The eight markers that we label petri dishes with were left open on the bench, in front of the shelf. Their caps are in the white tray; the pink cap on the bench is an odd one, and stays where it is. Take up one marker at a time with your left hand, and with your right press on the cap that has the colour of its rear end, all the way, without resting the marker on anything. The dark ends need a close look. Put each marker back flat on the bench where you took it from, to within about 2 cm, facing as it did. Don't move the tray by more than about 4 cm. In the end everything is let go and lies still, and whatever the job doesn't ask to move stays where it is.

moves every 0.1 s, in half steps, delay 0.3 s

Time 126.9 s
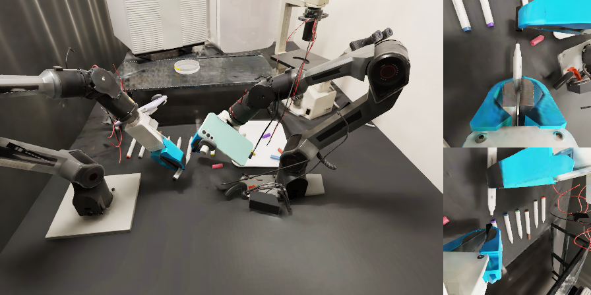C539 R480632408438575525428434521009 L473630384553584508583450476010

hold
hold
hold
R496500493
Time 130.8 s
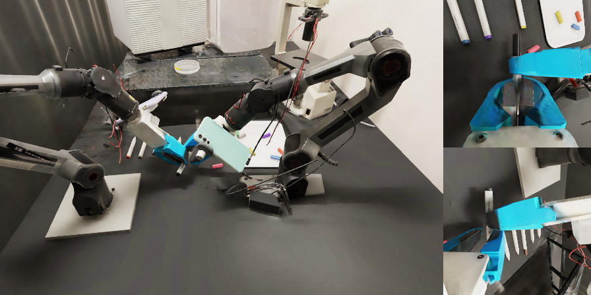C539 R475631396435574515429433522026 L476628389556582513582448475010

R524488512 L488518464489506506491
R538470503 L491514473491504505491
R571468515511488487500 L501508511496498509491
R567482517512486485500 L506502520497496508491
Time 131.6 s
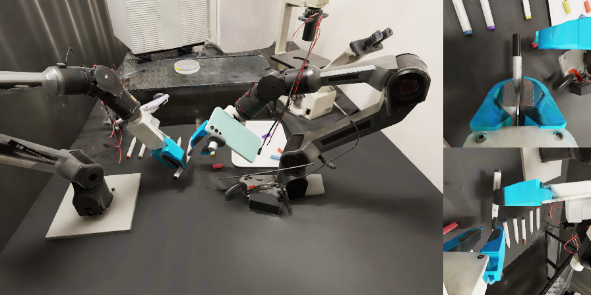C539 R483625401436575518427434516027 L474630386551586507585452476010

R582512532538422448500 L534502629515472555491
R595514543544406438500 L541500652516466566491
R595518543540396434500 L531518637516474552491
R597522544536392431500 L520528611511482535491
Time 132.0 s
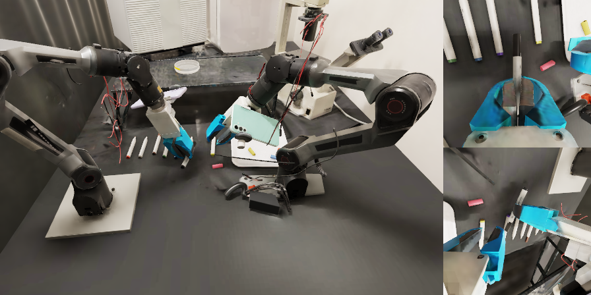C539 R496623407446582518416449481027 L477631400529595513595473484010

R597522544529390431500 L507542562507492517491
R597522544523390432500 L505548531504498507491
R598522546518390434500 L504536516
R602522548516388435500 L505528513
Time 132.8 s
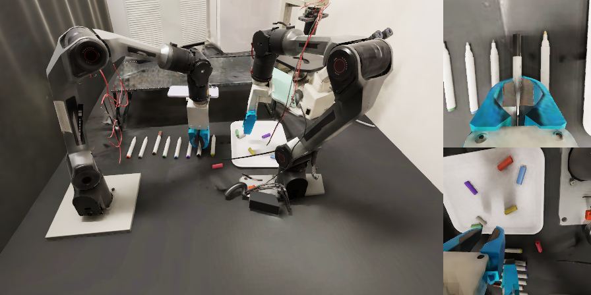C539 R523627424492599515488514402027 L483641421497598521600504496010

R564540523478452466500 L502480508502500499514
R543538509483468477500 L502454508
R526526498491484487500 L488430507
R516516496495494494500 L472414503504500495500
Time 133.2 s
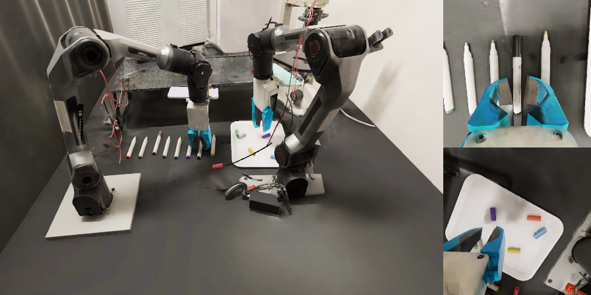C539 R537632433512599510541504409027 L483641421497598522600503496027

R515512490494498497500 L454456499504498498500
R513512486494500497500 L444500497
R512512485493502495500 L453532497
R512514485494502497500 L471540501
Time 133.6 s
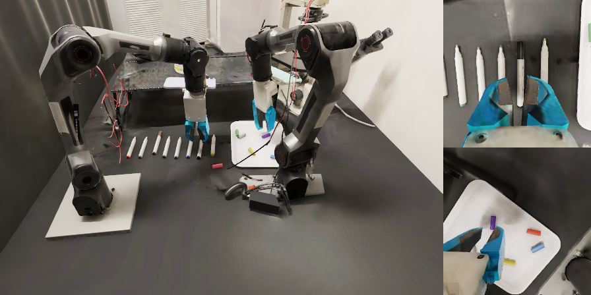C539 R540634435517598509550500414027 L481632422498597523600502497027

R510512485494502497500 L495522507
R508508489 L506506511
R504502495 L507498512
L506496511
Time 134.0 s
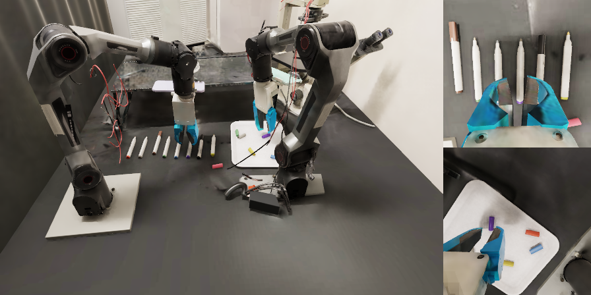C539 R541635435517598508551498414027 L473636420496598521600504499027

L504496512
L503496510
L502496508
L501498506
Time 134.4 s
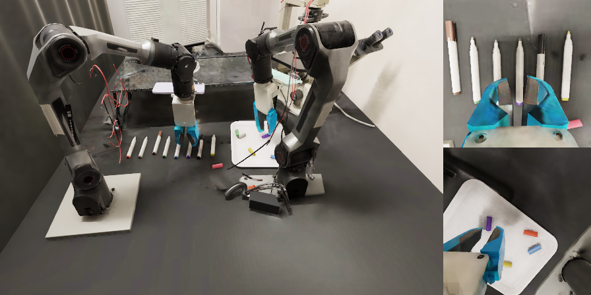C539 R541635434518598507551497414027 L473637420497598522600504499027

hold
hold
hold
hold
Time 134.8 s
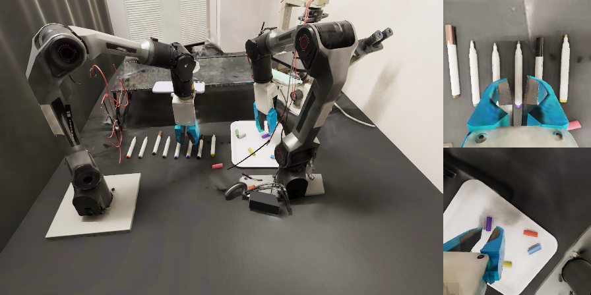C539 R541635434518598507551497414027 L473636421498597523600503498027

hold
R499502512494498510500 L500510500
R498506526490496519500 L500522500
R494514523491494518500 L500532500
R488520515496494513500 L499538498
R486526512501496506500 L498536496
R488532511503496505500 L495532494
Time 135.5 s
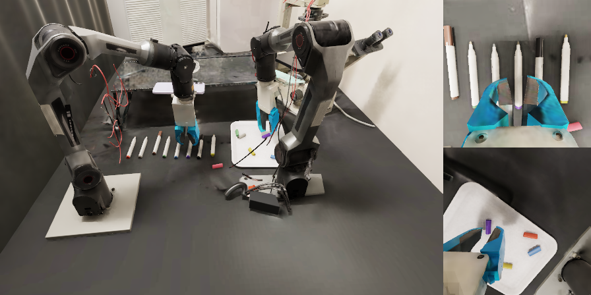C539 R543636435514599502550495413027 L473638421498597524600502497027

R490534503 L495522496
R495532498 L498514496
R493522499 L498510496
R492514502 L498510496
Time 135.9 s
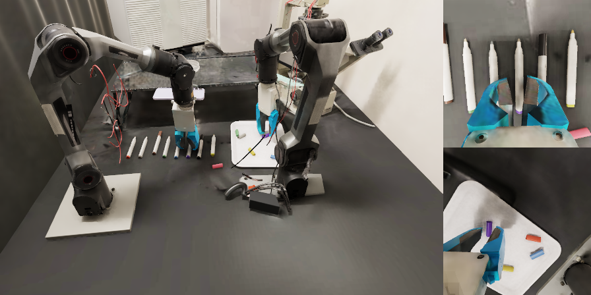C539 R542640436511599501551495414027 L473642421499597524600502497027

R492512502502498504473 L499510498496498502473
R492510502502498504473 L498510496496498502473
R493510499501498502486 L498508496496498502486
R493508499501498502491 L498506496496498502491
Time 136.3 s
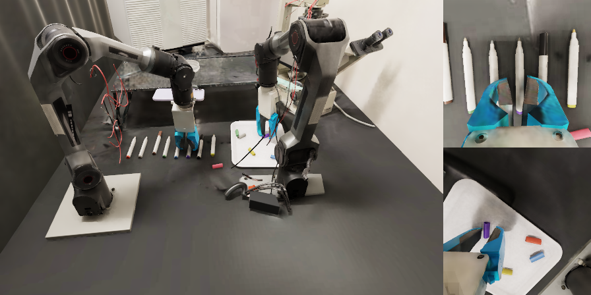C539 R542642436511599501551495414020 L473642421499597524600502497021

R494508501501500502491 L498506496498498501491
R494508501501500502491 L498506496498498501491
R494482501 L498492496
R494456501 L498478496
R468432490505530513491 L498452496498502496491
R442410481511560526491 L503426496497506490491
R415426468509594538491 L507424462496514475491
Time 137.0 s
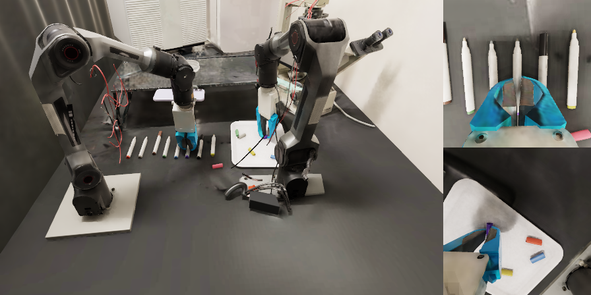C539 R542642436511599501551495414009 L473643421498597523600502497010

R401450457503612544491 L509432427496520462491
R396470457493620551491 L510454398493524452491
R399482454488622554491 L513472387493526447491
R402486459480622556491 L518480396494526446491
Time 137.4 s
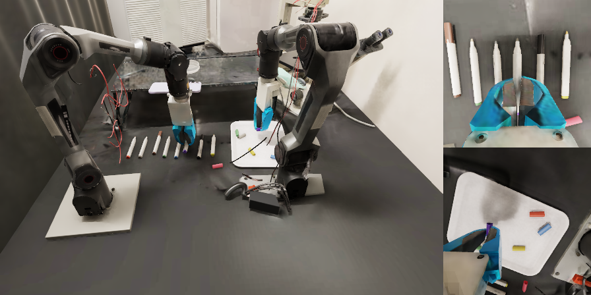C539 R533632434498600505520505402009 L472635418504598521600497495010

R405486469478622557491 L521482406498524449491
R405486473470618559491 L520482422500520457491
R405484473465616562491 L518482432504516464491
R402484472457612561491 L517484446504512473491
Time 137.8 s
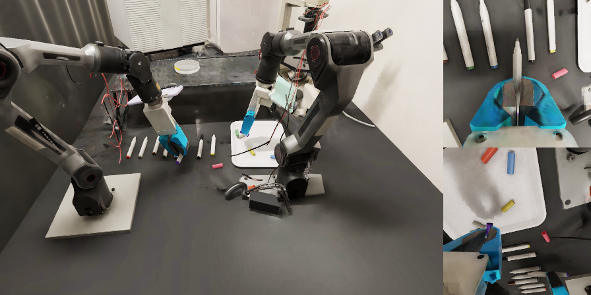C539 R518631425476597506454494411009 L471632400531594511594471484010

R399482472451610562491 L514486454504508478491
R394484465446604560491 L513486468505506484491
R386484458443596559491 L510486477505504488491
R395486458457568543491 L510486488504502491491
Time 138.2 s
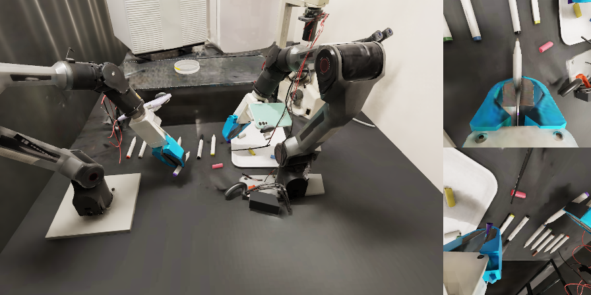C539 R503632419453588510417460461009 L472632388548588507586455478010

R407486461474544527491 L509486495503502494491
R433486472490522515491 L511486499503502494491
R452488478498512510491 L509486500503502494491
R475490491503504505491 L509486500504502495491
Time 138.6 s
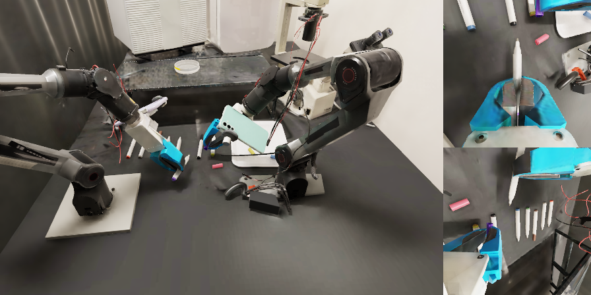C539 R487632411437577513425436515009 L472632384551586506584451477010

R486490498 L508488498504502495491
R492488502 L506490499
R493488504 L504494500
R493488504 L503496501
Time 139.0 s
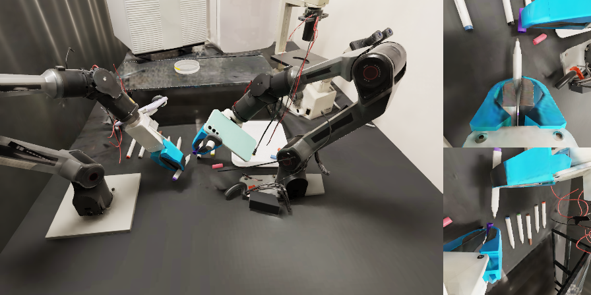C539 R480633407436575515428434522009 L473631384552585507583450476010

R495488503
R495488503
R495488503
R495490503
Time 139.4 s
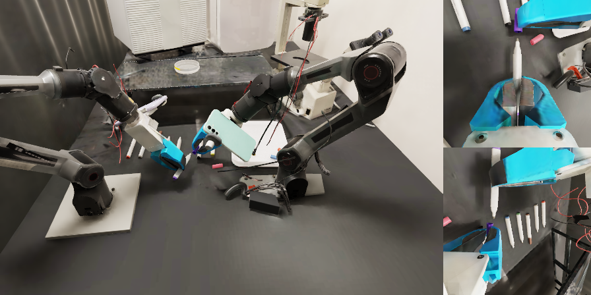C539 R480633407436575516428434523009 L473630384553584507583450475010

R495490503
R495492503
R496496502
hold
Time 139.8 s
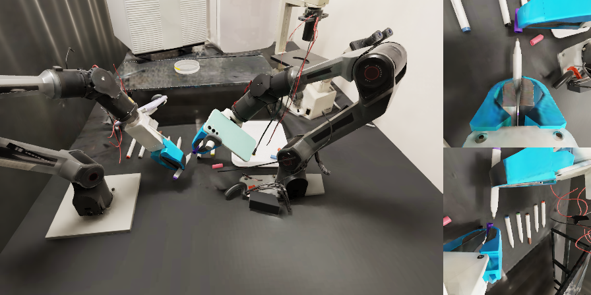C539 R480632407436575516428434522009 L473630384553584507583450475010

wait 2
R495498494498500501491
R491496487496498502491
R486496473493496504491
R484498465490496503491
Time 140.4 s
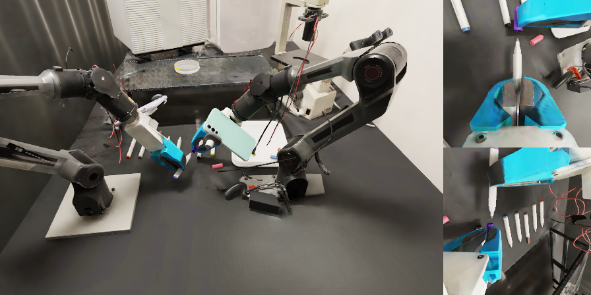C539 R480632408435574516429433521009 L473630384553584507583450475010

R483500455488496504491
R483502450488494502491
R487502455488496502491
R487500453488494502491 L504498507
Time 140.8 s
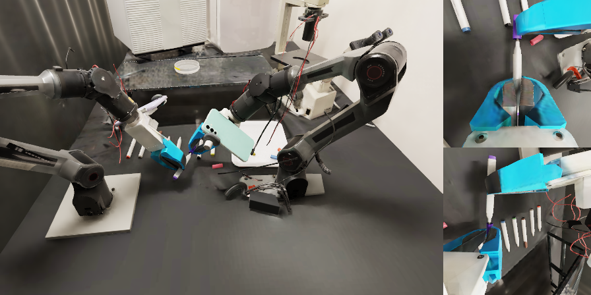C539 R477631404434574513429433521009 L473630384553584507583450475010

R489498461489496501491 L505498513
R490498467492496502491 L506496520505496497491
R491496473492496502491 L508494523507496496491
R491494475492496502491 L507492526507496496491
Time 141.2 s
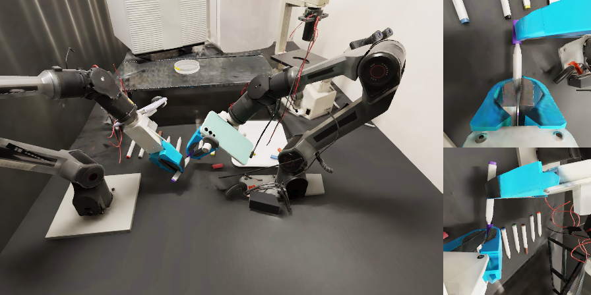C539 R476632400433574510429433522009 L473631381552585504583450475010

R491494475492496502491 L507494526507496496491
R491494475492496502491 L508492523507496496491
R491494478495496503491 L508492523507496496491
R491494478495496503491 L508492523507496496491
R491494478495496503491 L508492523507496496491
R492492480494496501491 L508492523507496496491
R492492480494496501491 L508492523507496496491
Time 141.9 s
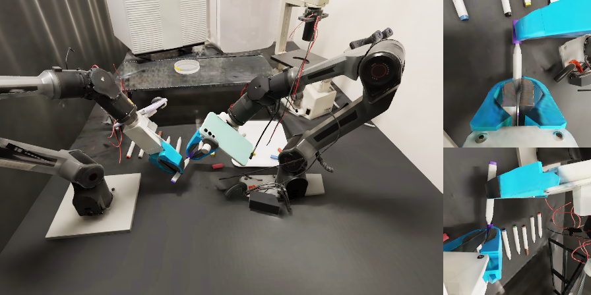C539 R476632399433574510429433523009 L473631381552585504583450475010

R491492478494496501491 L508492523507496496491
R491492478495496503491 L508492523507496496491
R492492480495494503491 L508492523507496496491
R492492481496494502491 L509492525507496496491
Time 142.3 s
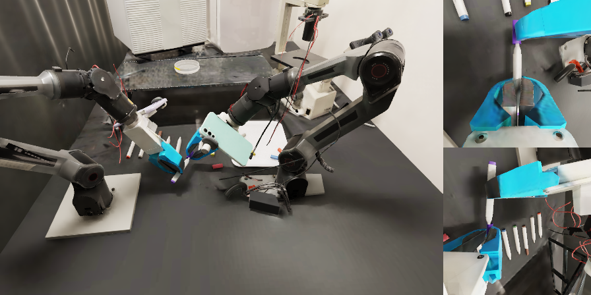C539 R476632399434574510429433523009 L473631381552585503583450475010

R492492481496496502491 L509492525507496496491
R493492483495496503491 L509490525507496496491
R493492483495496503491 L509490527509496495491
R493492483496496502491 L508490528509496495491
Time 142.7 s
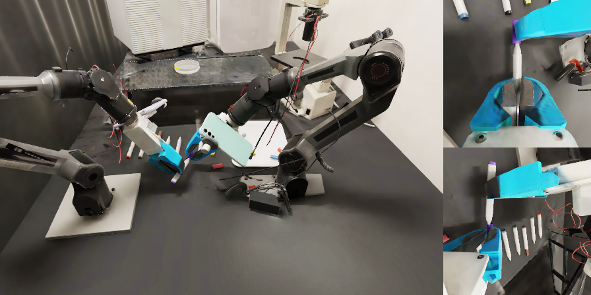C539 R476632399433574509429433523009 L472631380552585503583450475010

R493494483496496502491 L508490528509496495491
R493494483495496503491 L509490527509496495491
R493492483 L508490528507496496491
R493492483 L508490528507496496491
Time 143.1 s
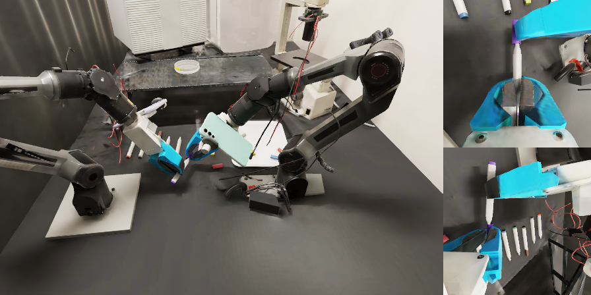C539 R476632399433574509429433523009 L473631380552585503583450475010

R493494483 L508490528509496495491
R493494483 L508490528509496495491
R497496495498498501491 L508490528509496495491
R500498504500500500491 L508490528510496497491
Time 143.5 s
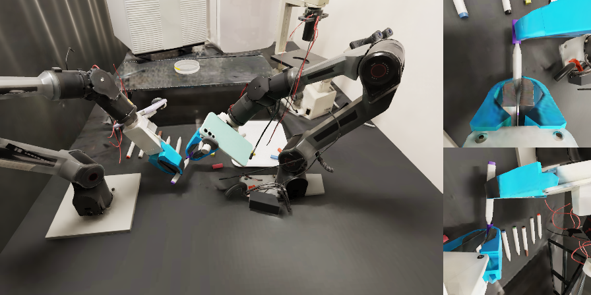C539 R476632399433574509429433523009 L473631380552585503583450475010

R502500512502502499491 L508490528510496497491
R506502520503502501491 L509490525507496496491
R506502515 L507492521505498497491
R505504509502500499491 L506492511
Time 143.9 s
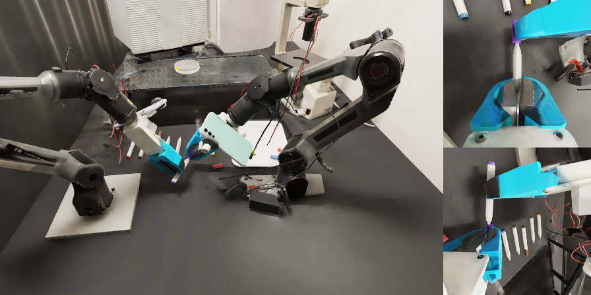C539 R476632399433574509429433523009 L473631381553585504583450476010

R503508489496498497491 L505494502
R499508476492498497491 L505494497
R497508468492496497491 L504494498
R496508462490494498491 L504494500
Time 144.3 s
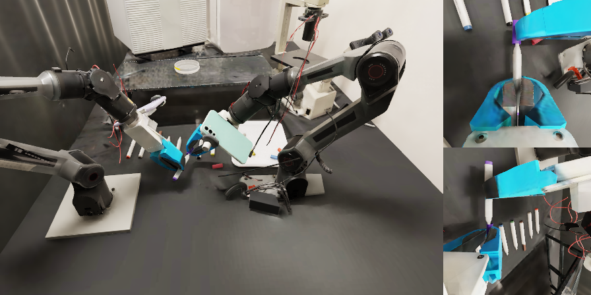C539 R476631403432572512431431522009 L473631384553584508583450476010

R496506462490494498491 L506494503
R494504463490492498491 L506492508
R494504467493494499491 L508492511
R496502471493494499491 L509490513505498497491
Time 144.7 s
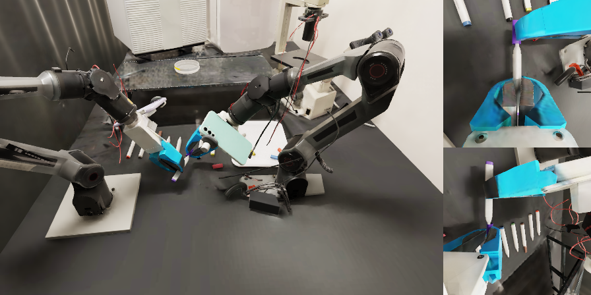C539 R476631401433573511430432523009 L472631382553585506583450475010

R497502472493494499491 L509490518505496497491
R496502475493494499491 L510490519505496497491
R496500475494494501491 L508490520507496496491
R496500475494494501491 L508490520507496496491
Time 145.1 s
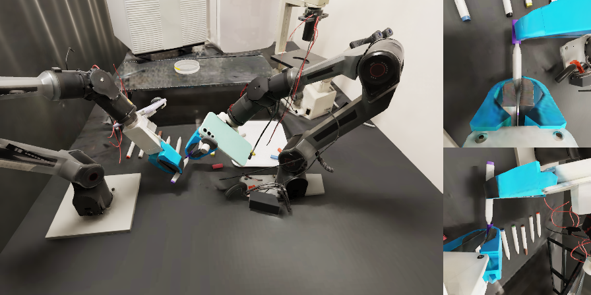C539 R475632400433573510430432523009 L472631381552585504583450475010

R497500477495494498491 L509490522506496495491
R499500476495496498491 L509490522507496496491
R499500476493496499491 L509490522507496496491
R498502479495494498491 L509490522506496495491
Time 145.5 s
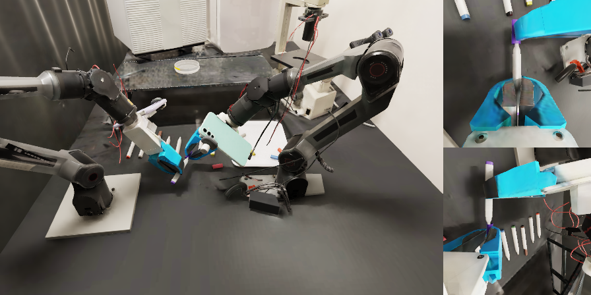C539 R475632399433573510430432523009 L472631381552585504583450475010

R498500479496494500491 L509490522507496496491
R498500479496494500491 L508490520507498496491
R501502484 L507492512
R502504487 L505494506
